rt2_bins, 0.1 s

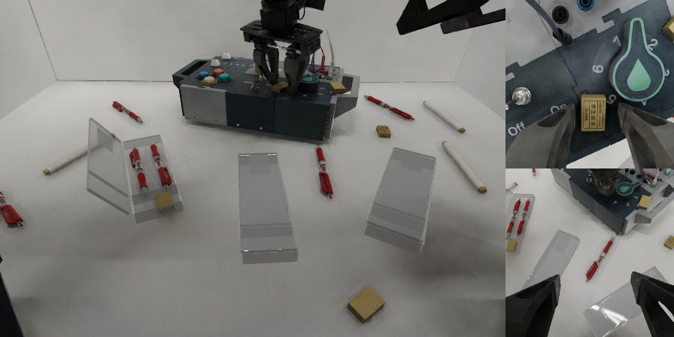R 212 -163 255, 60 41 -69, 49 -87 -9, 68. L 462 -49 105, 14 -15 -98, -72 -69 0, 39. Camera -104 13 312, 81 0 -59, -1 -100 0

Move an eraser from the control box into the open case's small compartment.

0 128 128 128 128 128 128 0 128 127 128 128 128 128 111
